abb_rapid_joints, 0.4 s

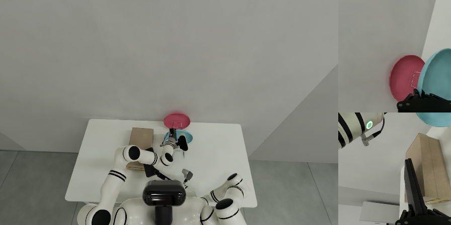R joints 35 99 -12 92 -80 -58 26, 279 54 158, 58 79 -21, 9 -31 -95, 20. L joints -103 -107 0 -68 -29 54 123, 526 -74 212, 82 -21 -53, -57 -26 -78, 4. Camera -83 -3 1300, 57 -3 -82, -2 -100 2
T_ROB_R: MoveAbsJ [35.0,98.5,-12.0,92.4,-80.3,-58.0,26.0], vmax, fine, tool0;
T_ROB_R: g_MoveTo 19.6;
T_ROB_L: MoveAbsJ [-103.1,-106.7,0.0,-68.4,-29.4,54.0,122.7], vmax, fine, tool0;
T_ROB_L: g_MoveTo 3.8;

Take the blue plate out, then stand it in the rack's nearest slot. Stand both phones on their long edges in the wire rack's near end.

T_ROB_R: MoveAbsJ [34.9,81.8,-15.1,122.1,-56.7,-64.2,-19.0], vmax, fine, tool0;
T_ROB_R: g_MoveTo 0.0;
T_ROB_L: MoveAbsJ [-107.7,-99.1,-2.6,-73.5,-35.2,54.3,127.0], vmax, fine, tool0;
T_ROB_L: g_MoveTo 0.0;
